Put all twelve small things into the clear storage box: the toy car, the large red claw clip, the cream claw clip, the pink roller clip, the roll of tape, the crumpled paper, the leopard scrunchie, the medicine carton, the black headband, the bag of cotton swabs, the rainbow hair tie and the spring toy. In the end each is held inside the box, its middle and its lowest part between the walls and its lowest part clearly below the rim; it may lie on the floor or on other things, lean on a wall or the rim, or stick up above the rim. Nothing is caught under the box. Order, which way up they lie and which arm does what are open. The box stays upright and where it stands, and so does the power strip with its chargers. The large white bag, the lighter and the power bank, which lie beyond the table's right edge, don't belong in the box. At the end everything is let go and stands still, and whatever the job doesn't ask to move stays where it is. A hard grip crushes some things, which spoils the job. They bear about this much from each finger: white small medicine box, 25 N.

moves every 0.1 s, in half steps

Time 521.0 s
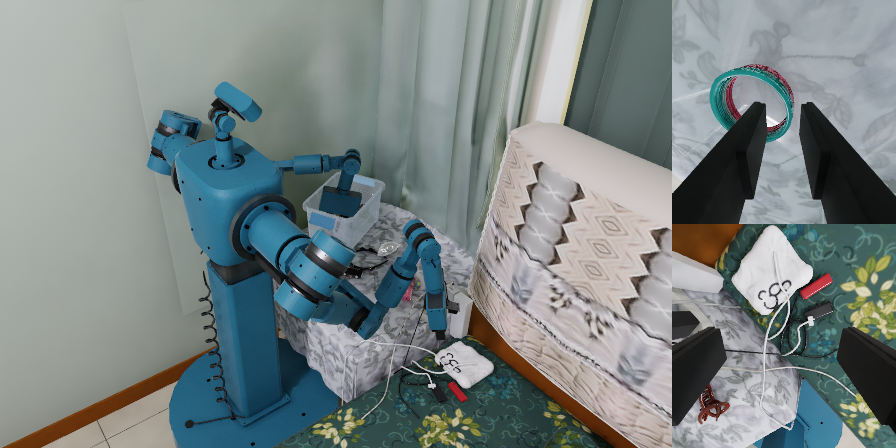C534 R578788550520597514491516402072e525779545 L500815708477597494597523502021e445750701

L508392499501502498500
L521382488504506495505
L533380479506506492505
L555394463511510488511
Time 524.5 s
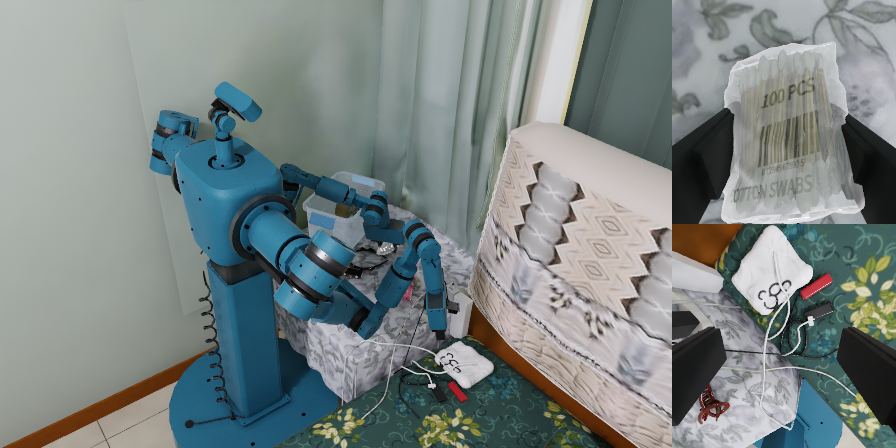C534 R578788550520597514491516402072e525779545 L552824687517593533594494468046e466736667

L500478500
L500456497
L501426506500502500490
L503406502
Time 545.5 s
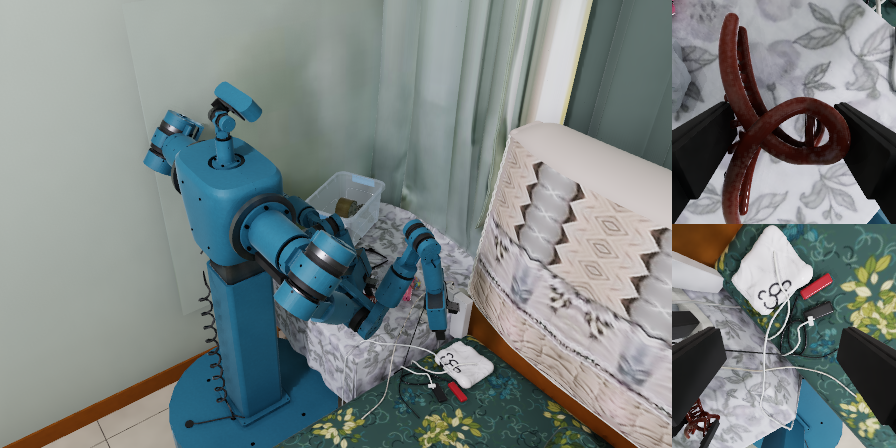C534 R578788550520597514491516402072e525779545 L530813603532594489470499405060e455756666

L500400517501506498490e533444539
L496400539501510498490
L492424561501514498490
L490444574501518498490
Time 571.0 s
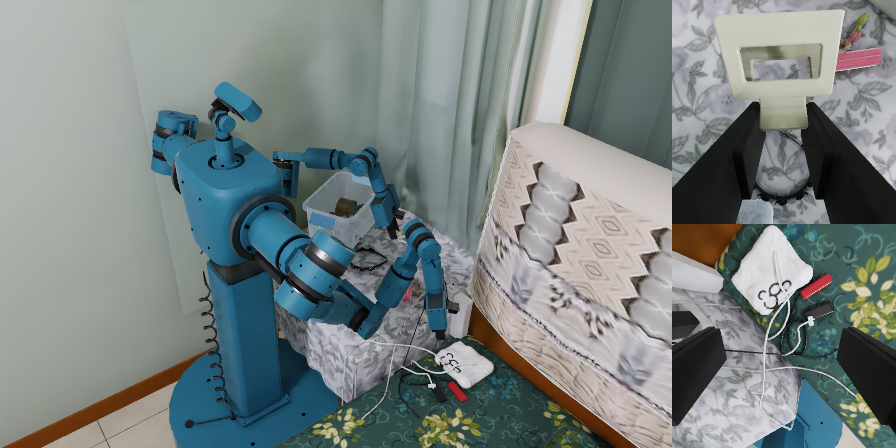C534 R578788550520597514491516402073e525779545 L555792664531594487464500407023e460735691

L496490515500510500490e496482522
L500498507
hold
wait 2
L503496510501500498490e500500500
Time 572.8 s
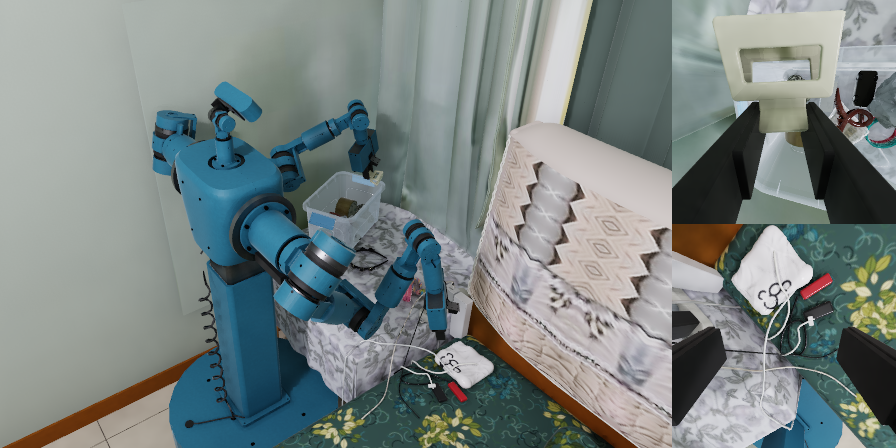C534 R578788550520597514491516402073e525779545 L532772732516597520454525415023e458736695

L447508538499498514490e501502498
L470504520498498509490e501502498
L491502506e500500500
hold
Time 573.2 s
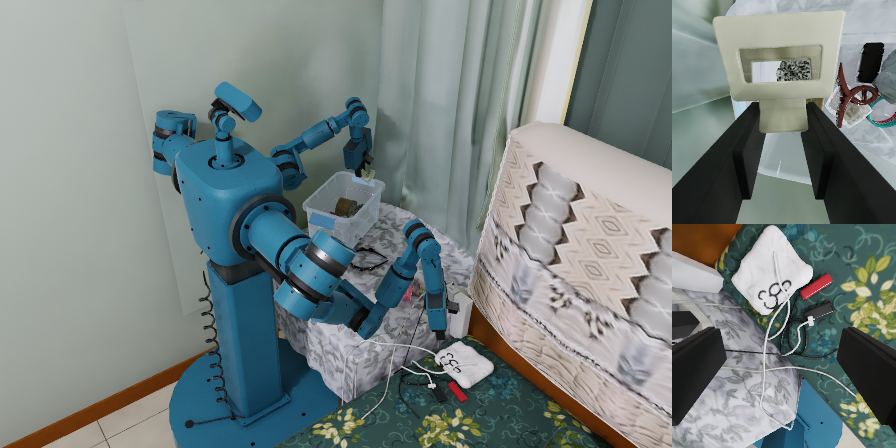C534 R578788550520597514491516402073e525779545 L526773736510597520454522414023e459736695

hold
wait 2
L500524500
L500550500
L497582500
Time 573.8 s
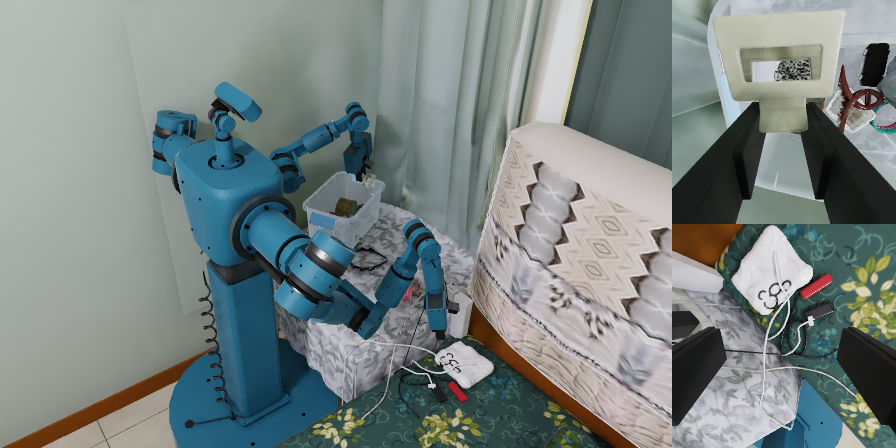C534 R578788550520597514491516402073e525779545 L527779736511597520454523414023e457739694

L497602500
L496608499e468552499
L497606498e470546500
L494586501
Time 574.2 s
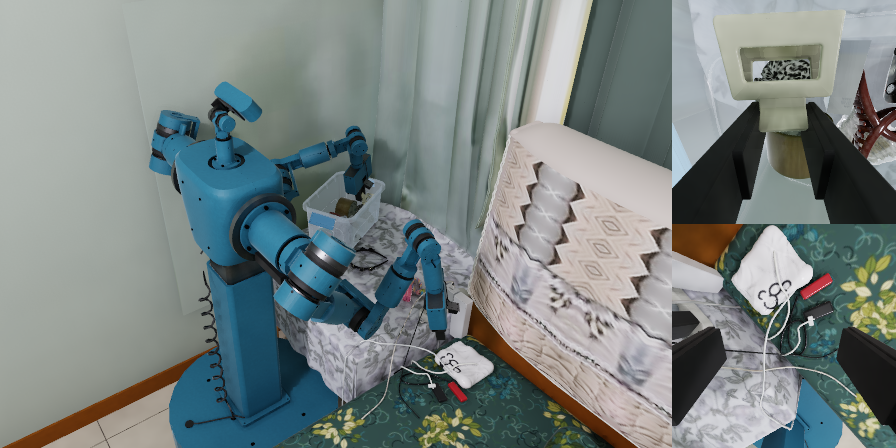C534 R578788550520597514491516402073e525779545 L527801736511597520453522414023e452748693

L496566499
L497548500
L498538499
L498518499501500498517
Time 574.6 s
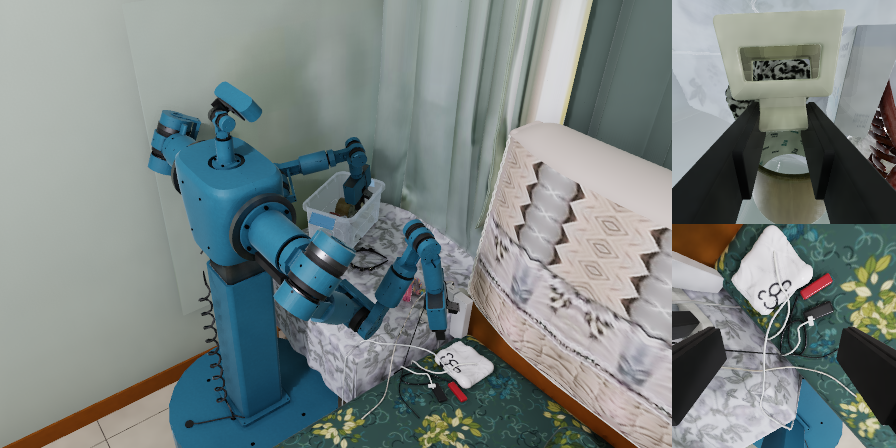C534 R578788550520597514491516402073e525779545 L527810736511597520453523414025e451751692

L498504499501500498517e491506508
L500502500500500500512e496500509
L498500503
hold
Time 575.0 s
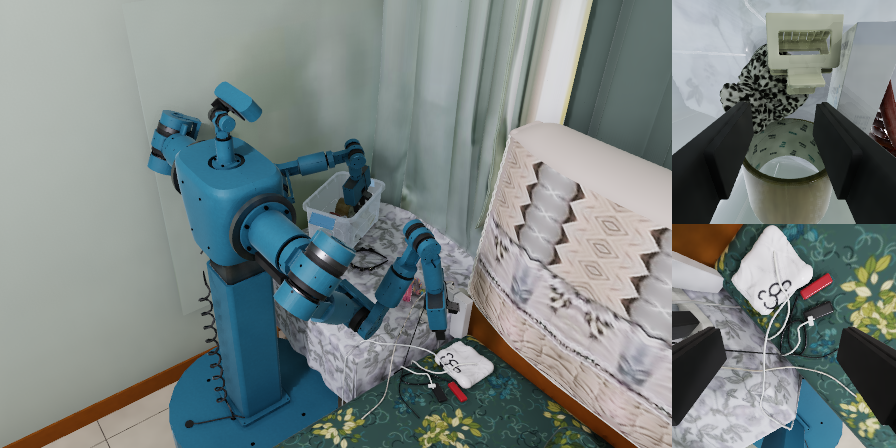C534 R578788550520597514491516402073e525779545 L526811736511597520454523414039e450752693

hold
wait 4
L498478496
L496456492
L497426488
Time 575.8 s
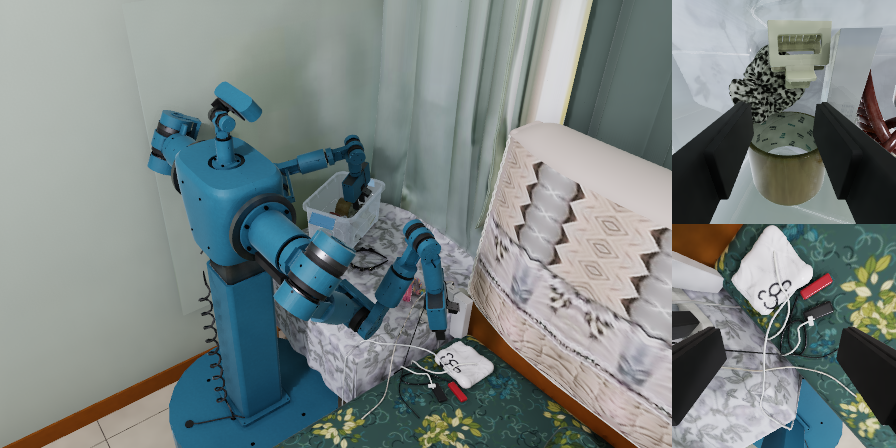C534 R578788550520597514491516402073e525779545 L525804734510597520453523415039e450751693

L497404488
L509400464495502494500
L520406440491502488500e511476506
L526430415488500486500e508492493
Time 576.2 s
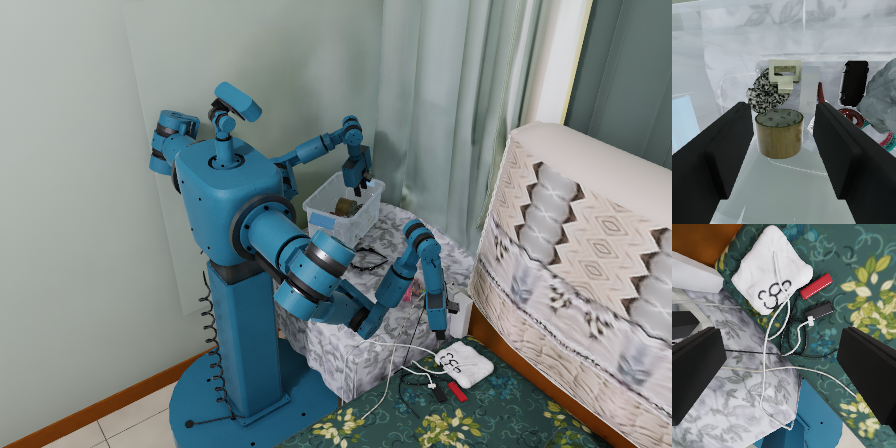C534 R578788550520597514491516402073e525779545 L527785724516598515455521413039e453747693

L527452400488502483500
L531472388486504482500
L530488383485502484500
L531496381485502484500
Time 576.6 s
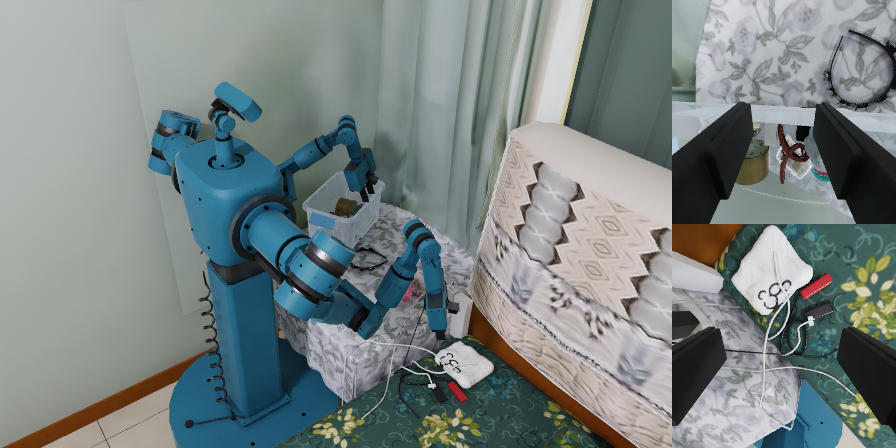C534 R578788550520597514491516402073e525779545 L533779704527596506456518412039e454750686

L530500383483502482500e490528473
L528502381483502482500e487526480
L526502387486502485500
L530502383485502484495
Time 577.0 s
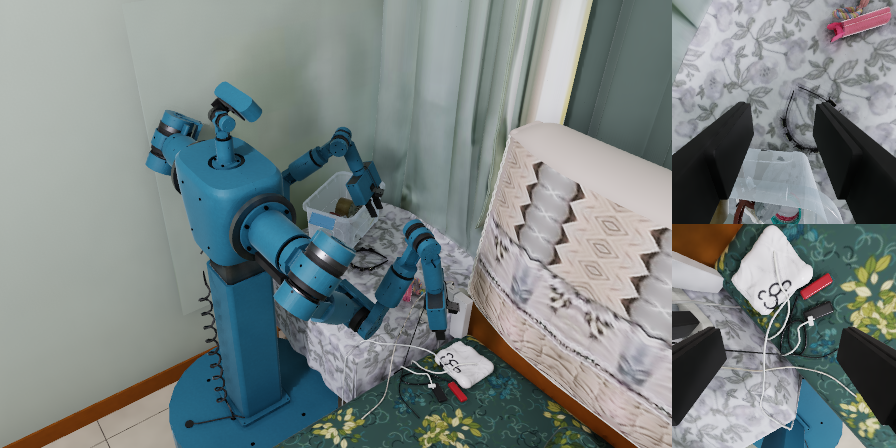C534 R578788550520597514491516402073e525779545 L540779676541591493458512410038e452757677

L530504383483502482495e487528463
L531516384483502482500e482528474
L534526391485504484500
L537542396485504484500
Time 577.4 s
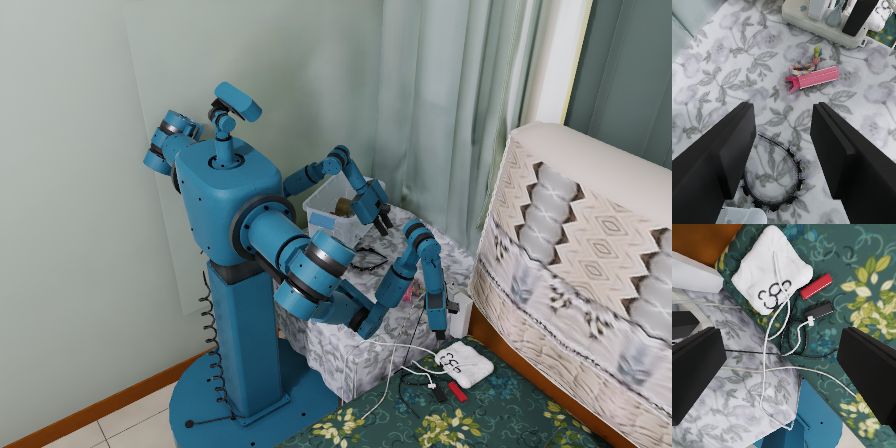C534 R578788550520597514491516402073e525779545 L549782652553583482457507410035e448764669

L541554401484502485500
L543570415485500486500e472528487
L545582426487500488500e473522503
L537590453492502491500
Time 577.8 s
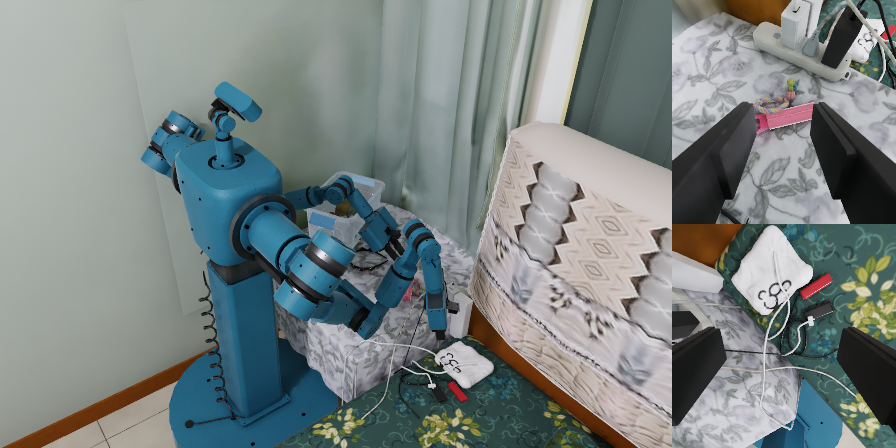C534 R578788550520597514491516402073e525779545 L558795637561575474458502409035e444769664

L535582463493502492500
L524562478494500495500
L515544486e501496523
L509522494e503494530
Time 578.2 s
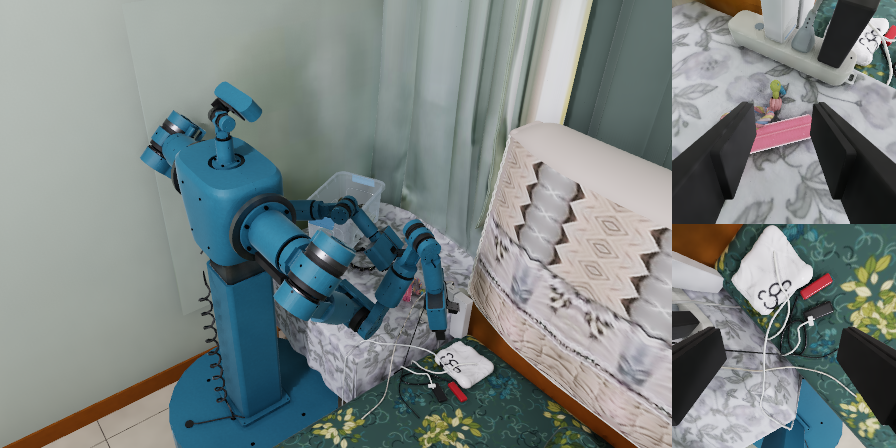C534 R578788550520597514491516402073e525779545 L563808629563571469457499410035e442771663

L502508507
hold
hold
L514512495
L527526490500500497500
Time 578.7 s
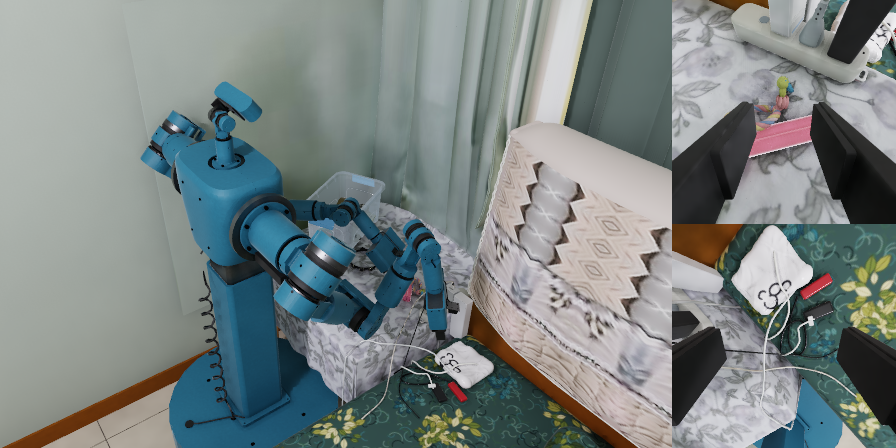C534 R578788550520597514491516402073e525779545 L566811630564571470457500410035e444769664

L539538481e528472499
L545548479e541458495
L540542487
L532532484
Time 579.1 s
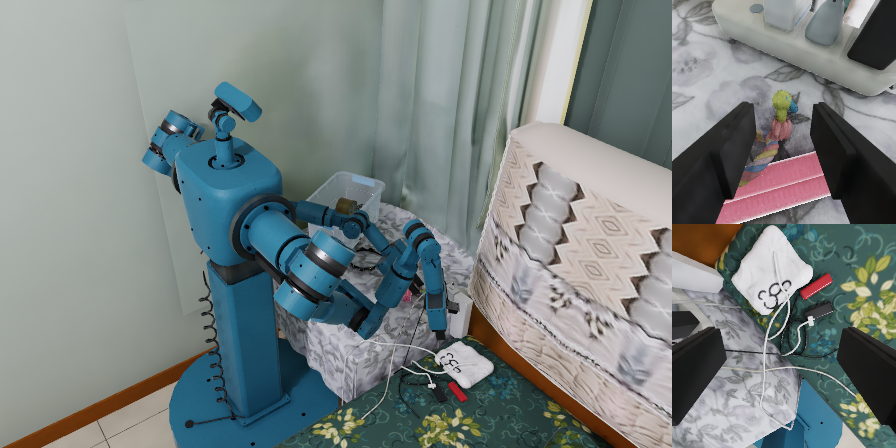C534 R578788550520597514491516402073e525779545 L574820626564570469457500410035e451762662

L523524489
L517518498
L510510497502500501465
L503502502503500500465
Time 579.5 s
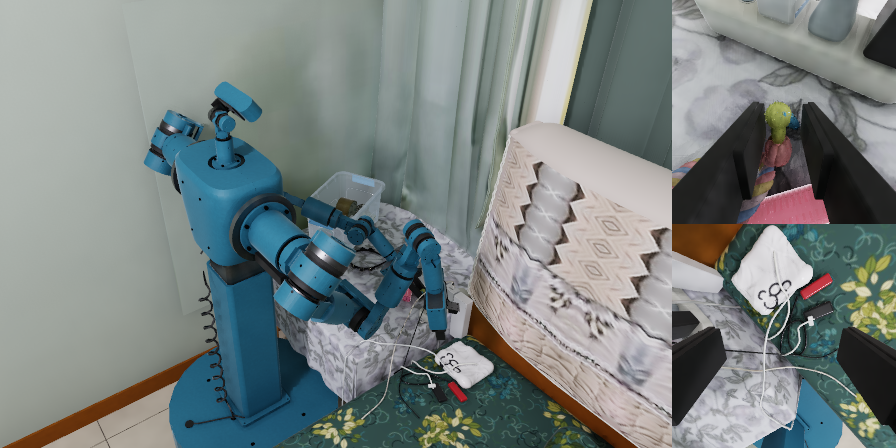C534 R578788550520597514491516402073e525779545 L577823624564571469457500410018e456755663

L500500503501500498478
L500500500500500500487
L500500500500500500489
L500500500500500500490
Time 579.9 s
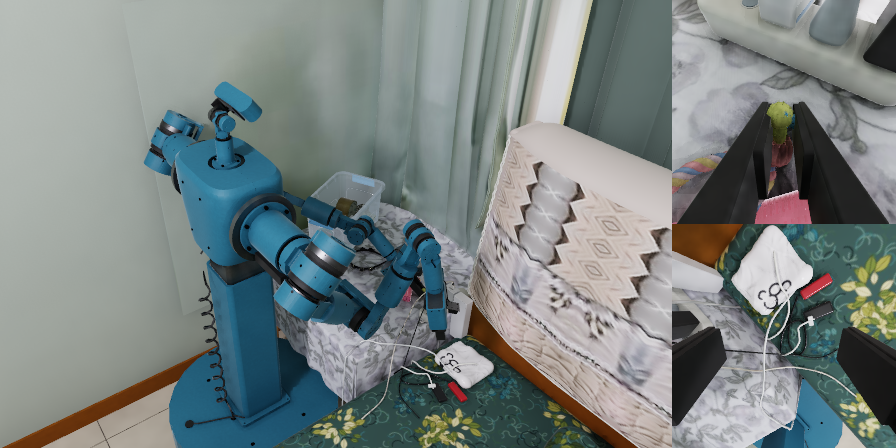C534 R578788550520597514491516402073e525779545 L577823624564570470457501410011e456755664

L500500500500500500490
L500478500
L500458500
L500430503
L500408503e511468556
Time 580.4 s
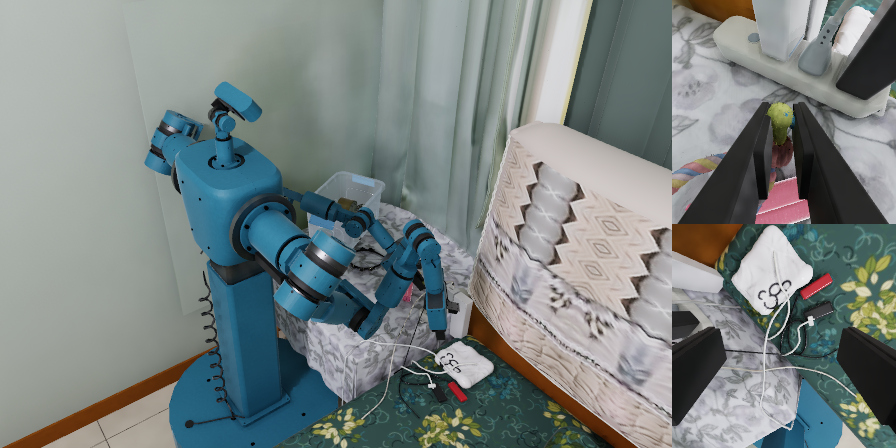C534 R578788550520597514491516402073e525779545 L577812623564571469457500410011e456753670

L495402521500510500490e511458576
L485404536501518498490
L478420556500522497490
L470442570500530500490
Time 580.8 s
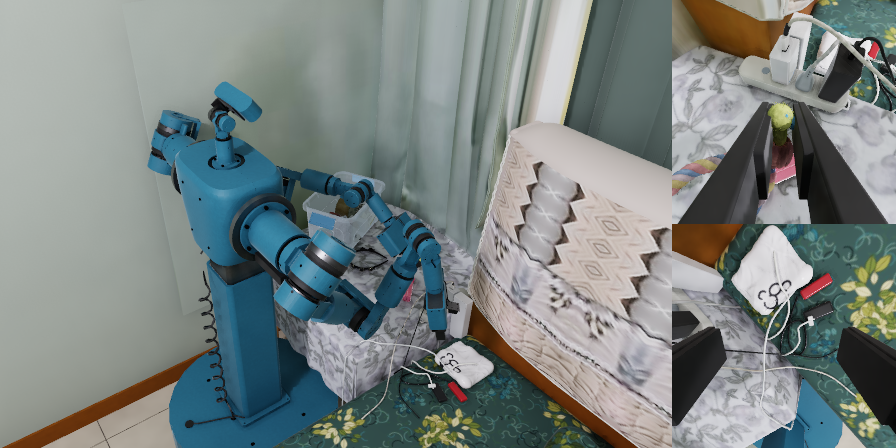C534 R578788550520597514491516402073e525779545 L572795631558571460443500418011e457746685

L478464561500522500490
L488476543500514500490
L492490521500508500490e500482520
L501492506
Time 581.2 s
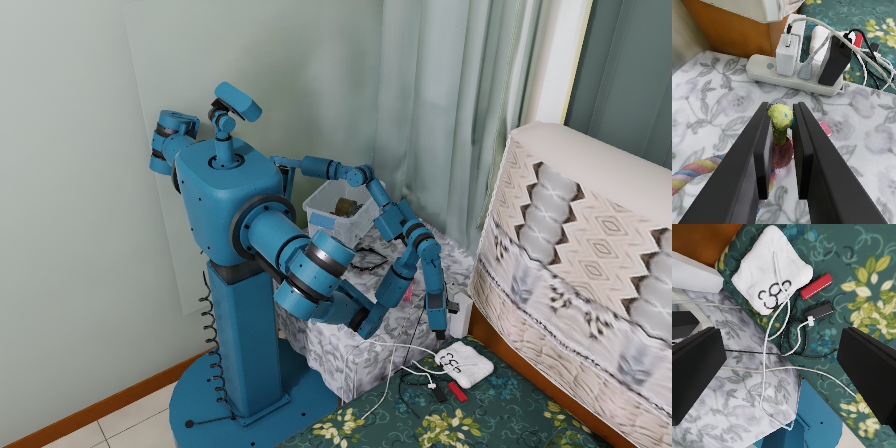C534 R578788550520597514491516402073e525779545 L570790639554570454435500424011e456741693

hold
hold
hold
L500498507e500500500
L502488524506502499490e499500504
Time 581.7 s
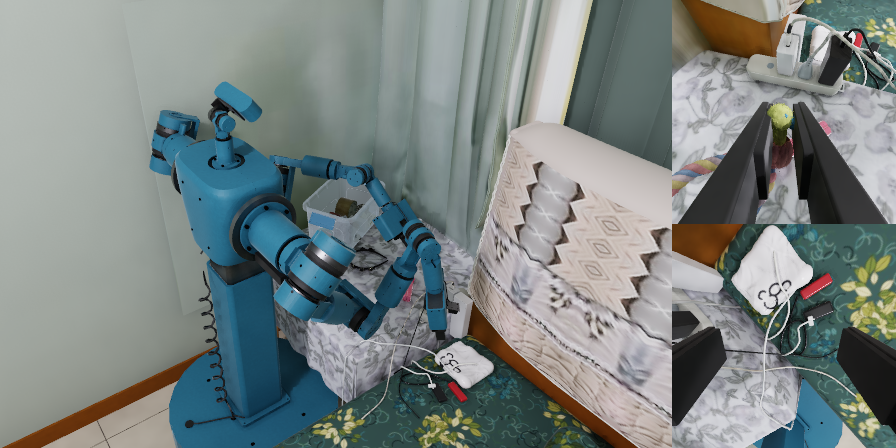C534 R578788550520597514491516402073e525779545 L570790640554571455435501424011e456741693

L503476550510502497490e497498508
L502464571514502495490e493500512
L498458596518502496490e492502514
L491454616520500497490e492500517
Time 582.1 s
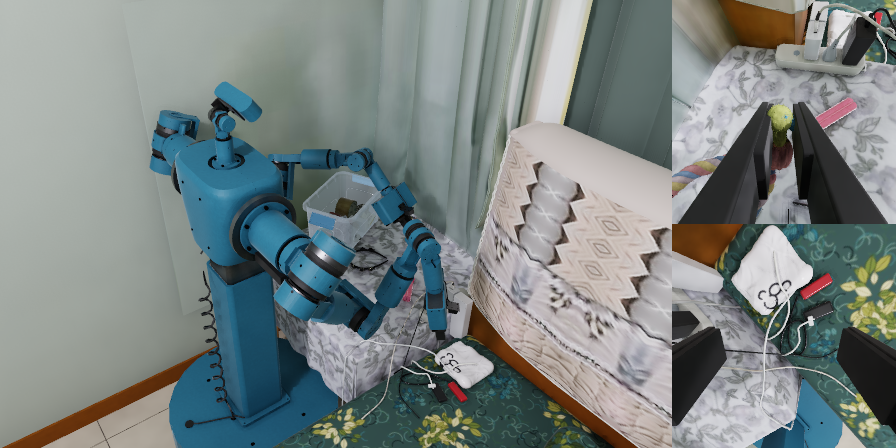C534 R578788550520597514491516402073e525779545 L570784655555574461434511426011e455741695

L482456631520500500490e490502520
L470460645519498502490e490502520
L456466649516496505490e488504519
L442476649516496509490e490504517
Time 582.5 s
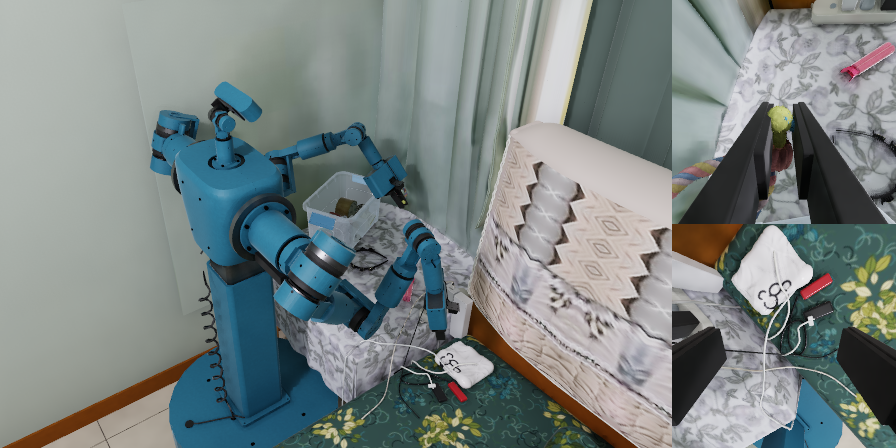C534 R578788550520597514491516402073e525779545 L563776685554580474434521428011e452742699

L430486642513496512490e491504516
L419494629509496514490e490506513
L414502613504494515490e492506511
L415508594501496516490e493506510
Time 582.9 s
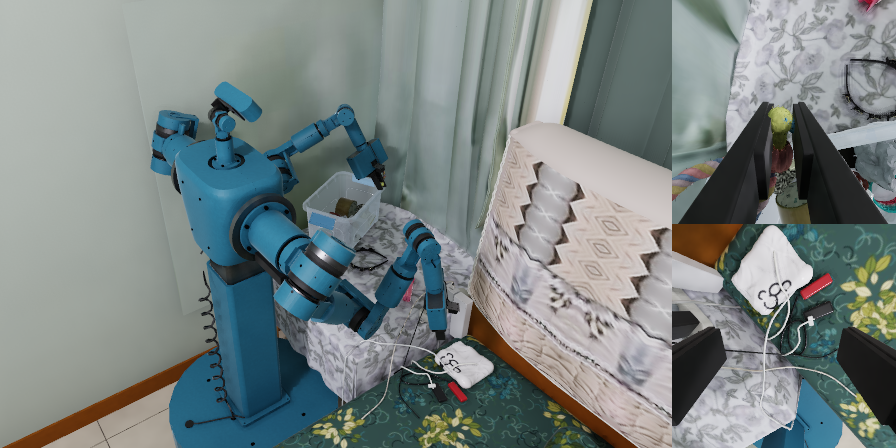C534 R578788550520597514491516402073e525779545 L543775716543588482433518428011e450743702

L421510573498498516490e494504508
L431510553496498512490e495504506
L448508536497498508490e495506504
L471506519498498506490e498502503
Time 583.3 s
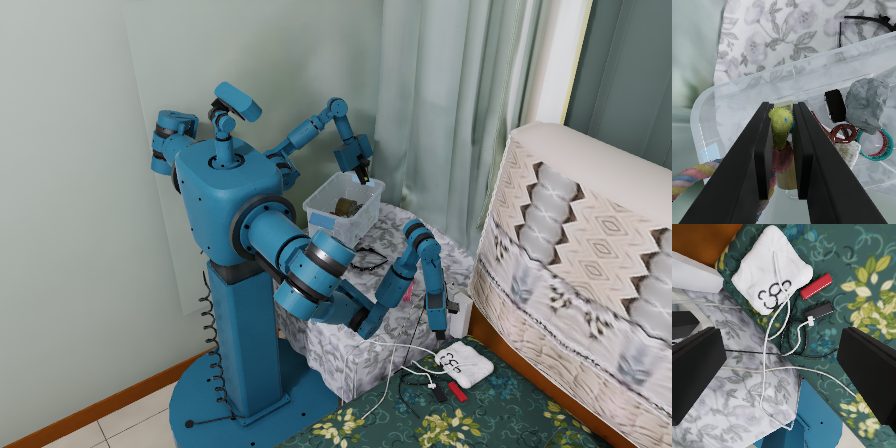C534 R578788550520597514491516402073e525779545 L530777726536591481433511427011e449744704

L491502506e499498502
hold
hold
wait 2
L500522500
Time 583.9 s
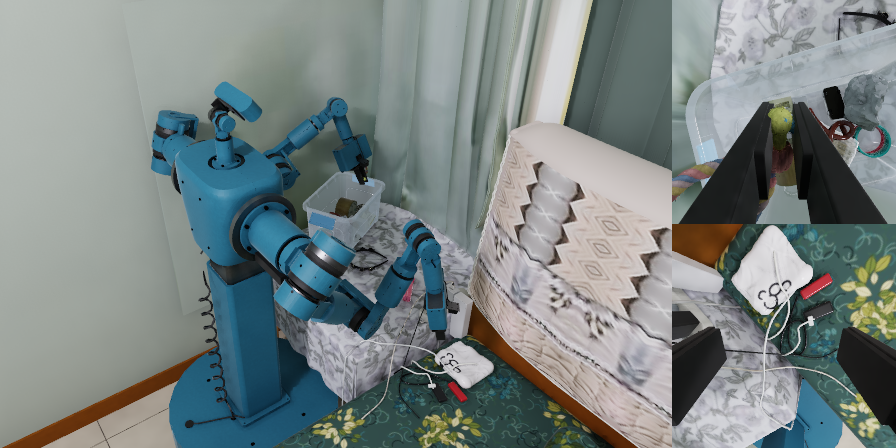C534 R578788550520597514491516402073e525779545 L529777727535592481433511426011e449745704

L500544500
L497572500
L497590500
L497594498
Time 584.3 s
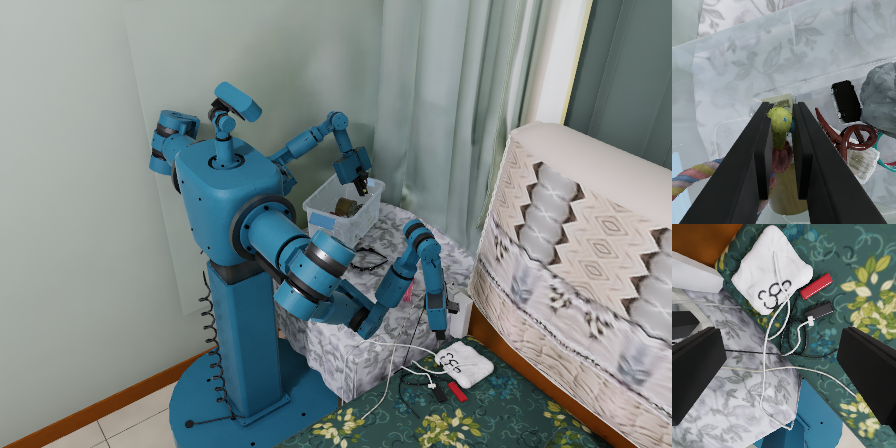C534 R578788550520597514491516402073e525779545 L530792727536591481433511426011e446751702

L497592498
L497572498
L497554498
L498538499e486510505
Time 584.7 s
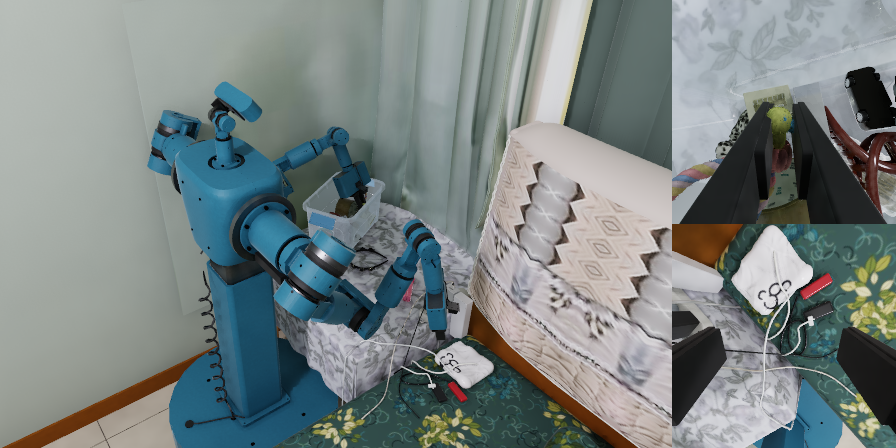C534 R578788550520597514491516402073e525779545 L529806727536591481433511426010e443756700

L498532499e488508506
L498518503500500500517
L499504502498500499517
L500500500500500500510
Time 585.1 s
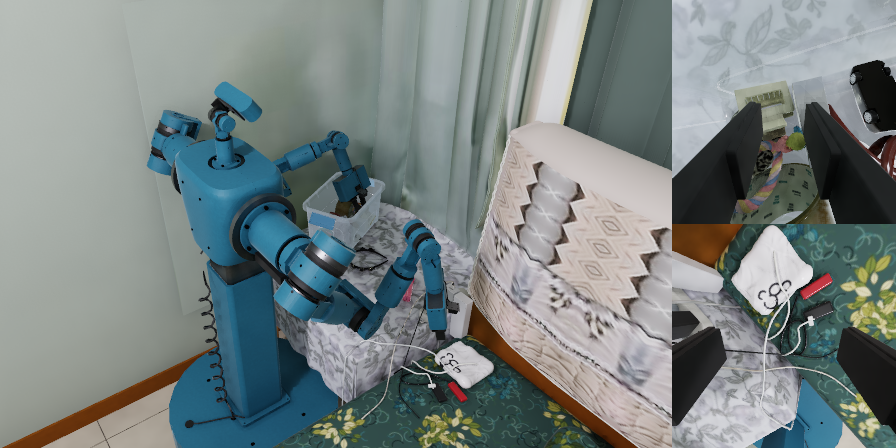C534 R578788550520597514491516402073e525779545 L529809727536591481433511426026e441757701

hold
hold
hold
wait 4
L492478504
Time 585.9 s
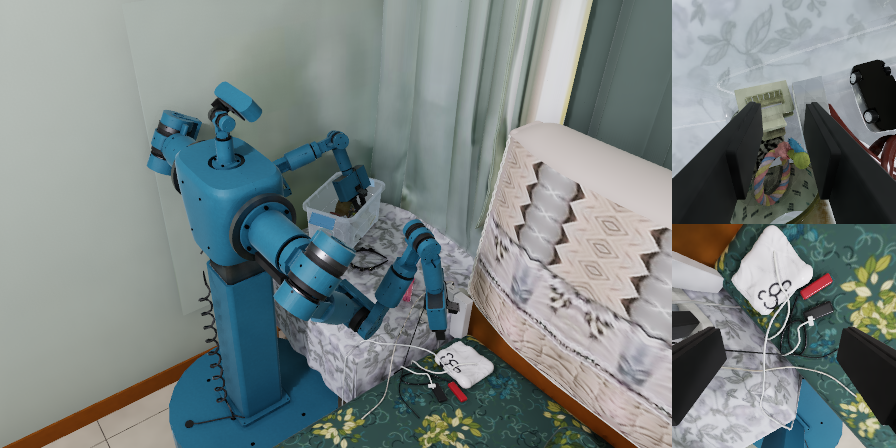C534 R578788550520597514491516402073e525779545 L529809727535592481433510427026e442756701

L483458510
L488426506
L494400495500498497500
L504400461498488493505
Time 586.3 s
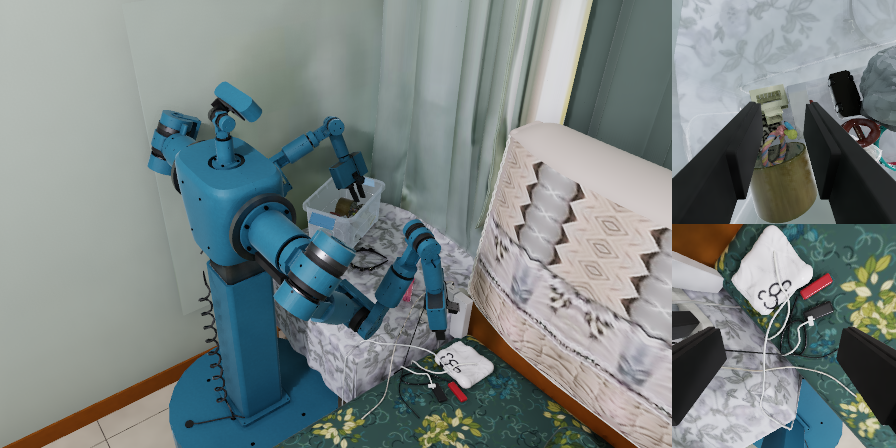C534 R578788550520597514491516402073e525779545 L526795727535591481433510426026e442754703

L508410432496480492505
L512438404494478491507
L513458388494474491505
L513478378493472490507e494548428
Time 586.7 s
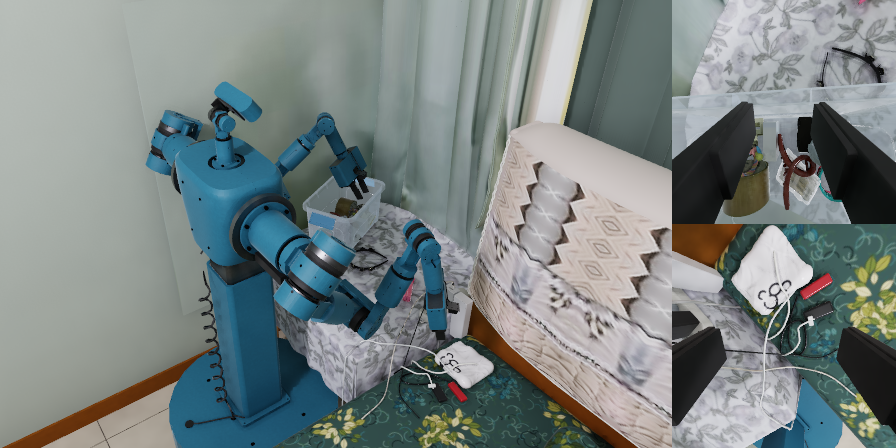C534 R578788550520597514491516402073e525779545 L529779706546587486452511413037e444761689

L513490375493472490506e485548429
L509500377494472491508
L510500376493470490506
L511502374493470490508e481536418
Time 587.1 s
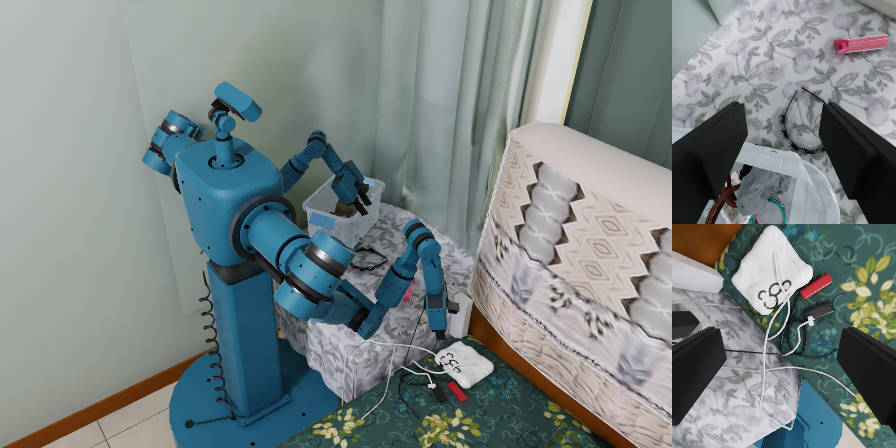C534 R578788550520597514491516402073e525779545 L531778680556583493476509403049e442771670

L511502374493472490506e477528431
L509504377494472491507
L510500373492472491505
L513506372492470491508e487508470
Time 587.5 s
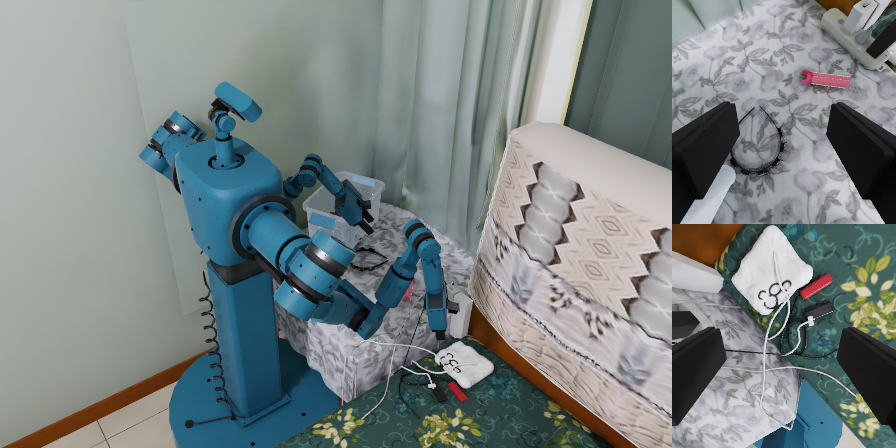C534 R578788550520597514491516402073e525779545 L534778657561579501497504400057e438775656

L514512381494470491506e493502490
L522532389496468489507
L532548397494466488505
L539572417493468490506e515486496
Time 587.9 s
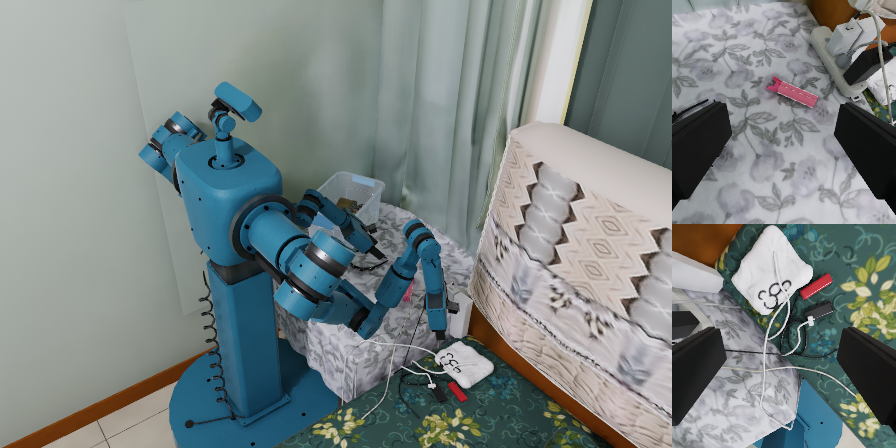C534 R578788550520597514491516402073e525779545 L540787631566573515526495404069e438774652

L547588443496468489500e524478508
L546590475499474492500
L544586495499482494500
L530566503497488498500e518484509
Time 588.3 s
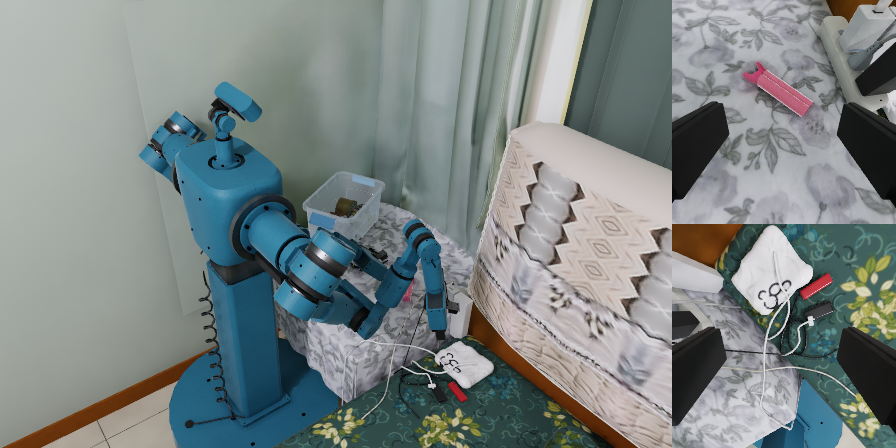C534 R578788550520597514491516402073e525779545 L549805625567570524543490410071e441771652

L521542508501494498500e517486510
L511518506
L502504501
hold
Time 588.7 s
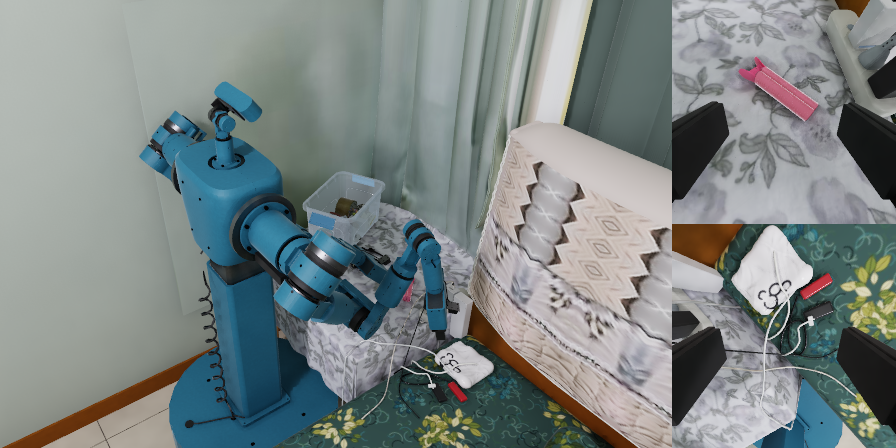C534 R578788550520597514491516402073e525779545 L551809626567570526545490411071e443769653

hold
L516514505
L532526511497500500500
L544538518
L552546521
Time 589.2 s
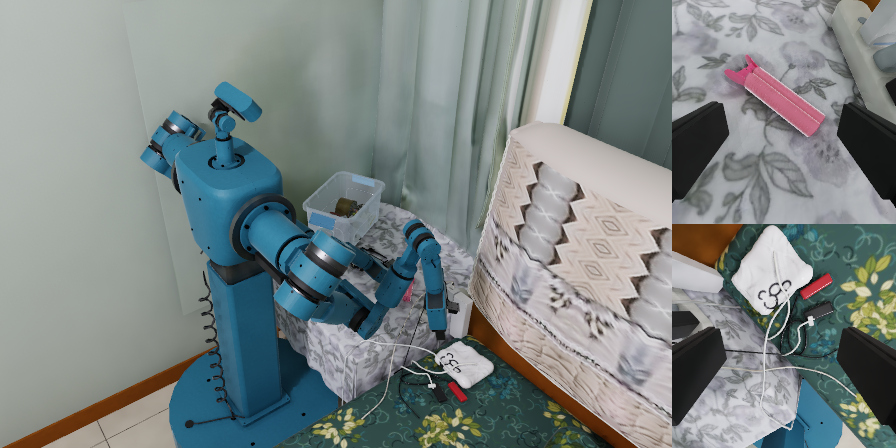C534 R578788550520597514491516402073e525779545 L558816628567571524545489411071e448765655

L546540522
L538532519
L529524514
L522514514e527466507
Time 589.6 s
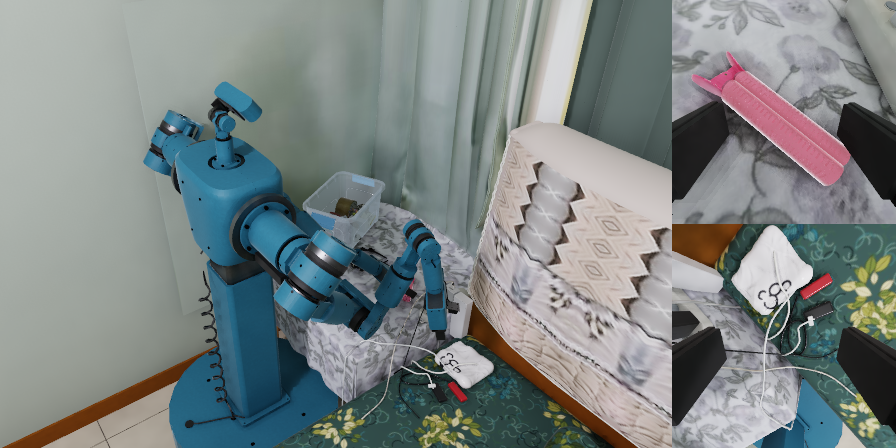C534 R578788550520597514491516402073e525779545 L565823631566571525545489411071e456755658

L513506510501502498460e509488502
L505498504501502498460e496506499
L497502500500500500460
L500502500500500500460
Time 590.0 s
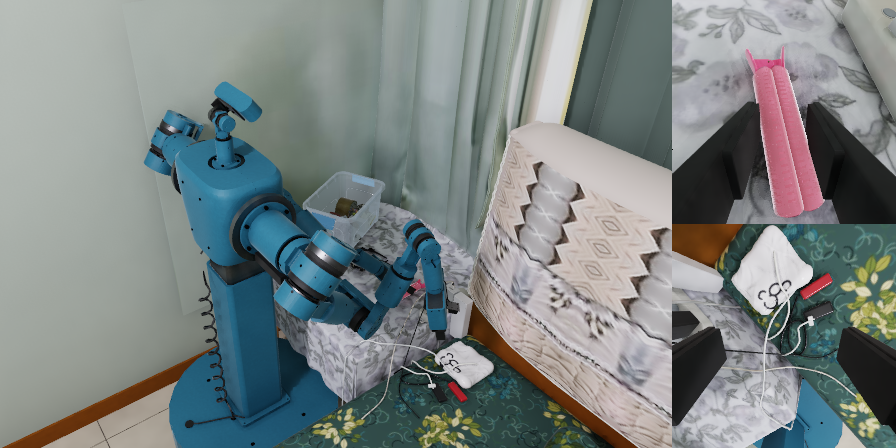C534 R578788550520597514491516402073e525779545 L567823631568569524543489411027e457754658

L500502500500500500472
L500500500500500500476
L500500500500500500476
L500500500500500500476
L500480500
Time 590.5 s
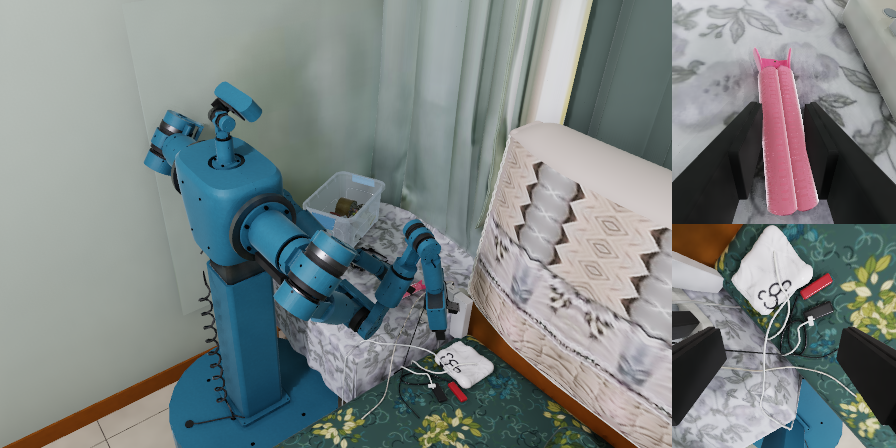C534 R578788550520597514491516402073e525779545 L567823631568570524544489411025e457753658

L500458500
L502430501
L502410501
L495402516500492500490
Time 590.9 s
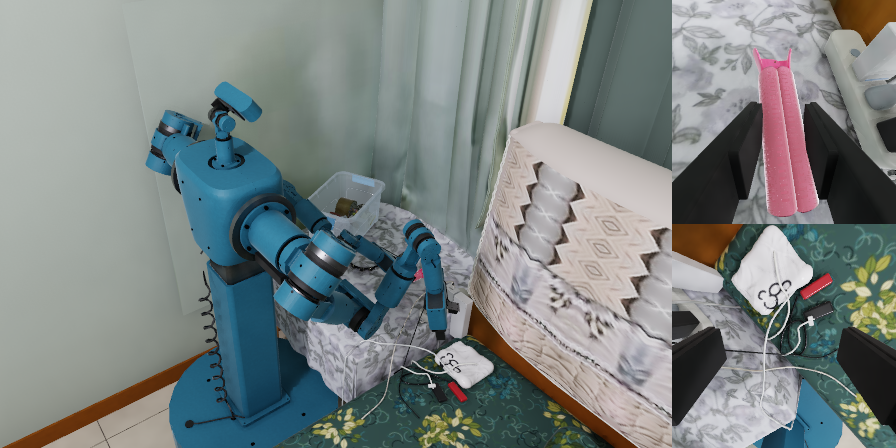C534 R578788550520597514491516402073e525779545 L566810631567570524544489411025e460749663

L489402532500484500490
L480420547498478499490
L473438560498470499490
L479462552500476500490
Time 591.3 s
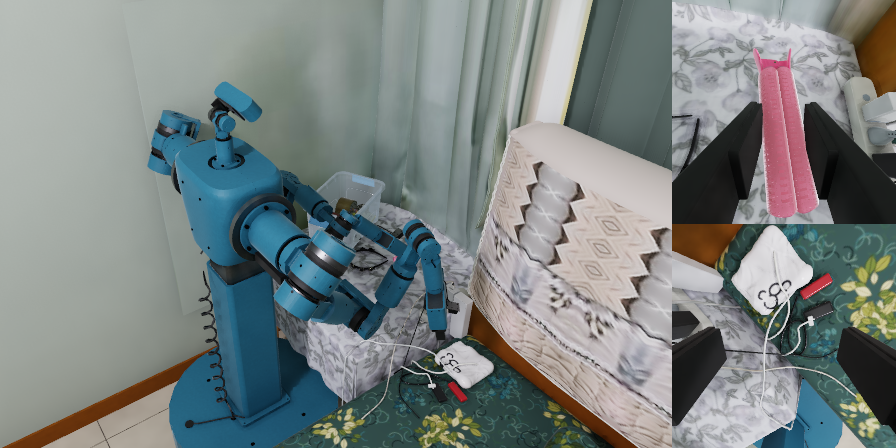C534 R578788550520597514491516402073e525779545 L561792642561570537560489421025e462744668

L487476535500484500490
L491490518500490500490
L499498504e505490506
Le504490508
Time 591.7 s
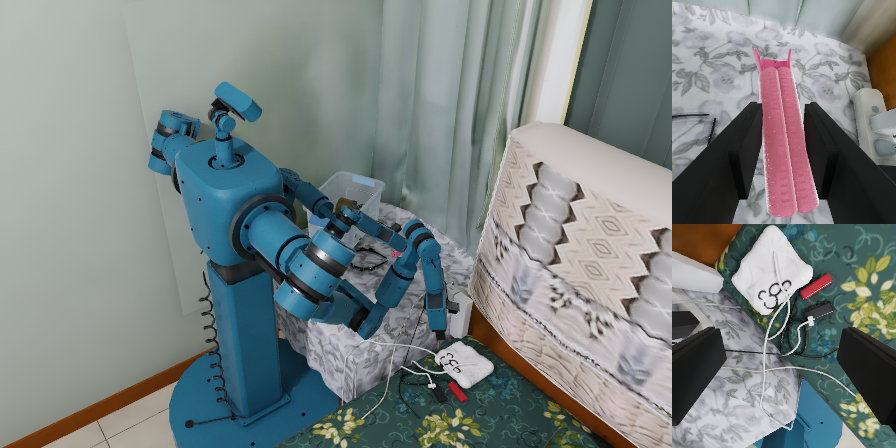C534 R578788550520597514491516402073e525779545 L560790646559570540565489425025e463742669

hold
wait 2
L500496500e499502504
L500488503500502500490e495506506
L500478507497506500490e492510511
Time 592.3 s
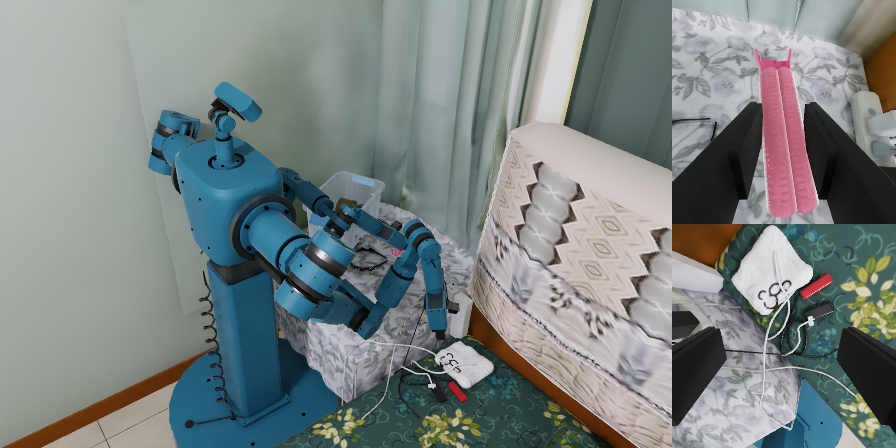C534 R578788550520597514491516402073e525779545 L560788646560570539563489423025e463742670

L499470514497506500490e489514514
L499462524497504500490e488518513
L499454534496506502490e484522515
L496450549494506501490e480528517
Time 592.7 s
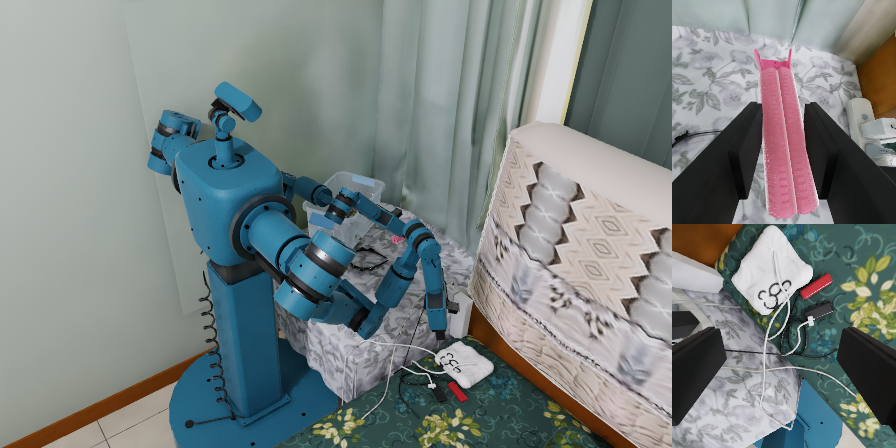C534 R578788550520597514491516402073e525779545 L560779653561571535560488421025e460746673

L491448566496504499490e476532519
L484452585496500499490e474534518
L476458599494498501490e472536517
L467466615e471536516
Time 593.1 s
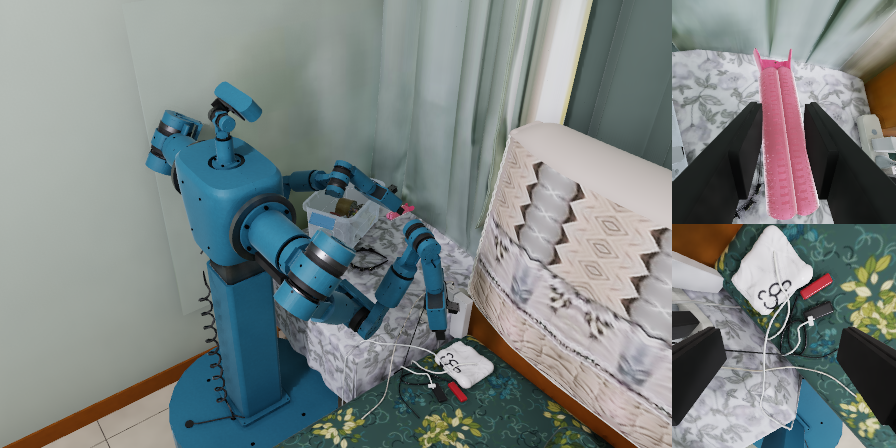C534 R578788550520597514491516402073e525779545 L556769672561572533559487420025e454754677

L455474624498496503490e469538515
L442488632496492505490e470536510
L435500631496490505490e468536509
L427510628495490506490e470534507
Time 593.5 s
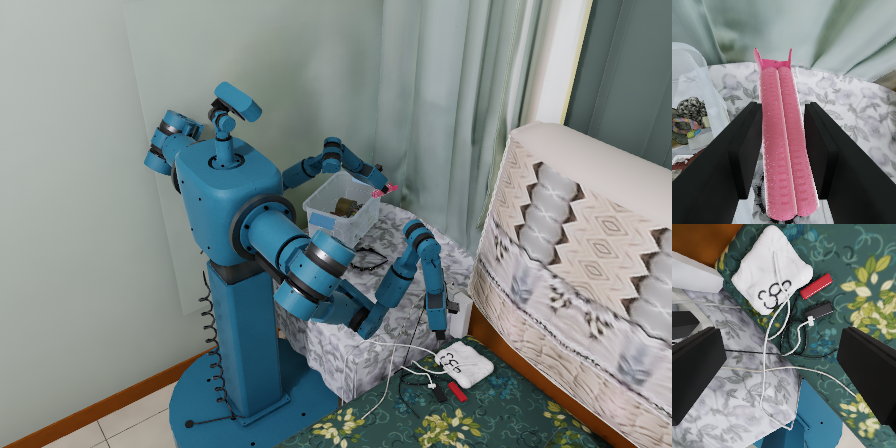C534 R578788550520597514491516402073e525779545 L543766700556575535563489423025e447762679

L423518617495490506490e471532506
L422524602495490506490e473528503
L426528587497490508490e476524502
L437524568497492508490e482518501
